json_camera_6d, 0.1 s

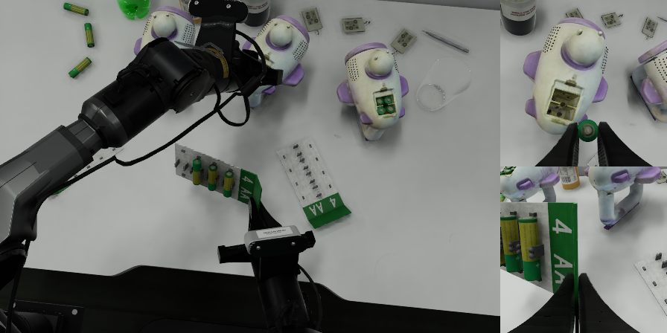R 9 63 749, -24 -79 56, 96 -12 24, 1. L 2 -148 714, 41 -22 88, 91 21 -37, 12. Camera 863, 0 -25 -97
{"right": {"position": [0.009, 0.063, 0.749], "rotation": [0.121, -0.599, -0.792, 0.964, -0.120, 0.238], "gripper": 0.001}, "left": {"position": [0.002, -0.148, 0.714], "rotation": [0.107, -0.952, -0.288, 0.905, 0.213, -0.367], "gripper": 0.012}}

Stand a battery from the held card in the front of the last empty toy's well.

{"right": {"position": [0.010, 0.058, 0.749], "rotation": [-0.062, -0.553, -0.831, 0.967, -0.238, 0.086], "gripper": 0.000}, "left": {"position": [0.004, -0.159, 0.719], "rotation": [0.336, -0.862, -0.379, 0.873, 0.436, -0.218], "gripper": 0.000}}
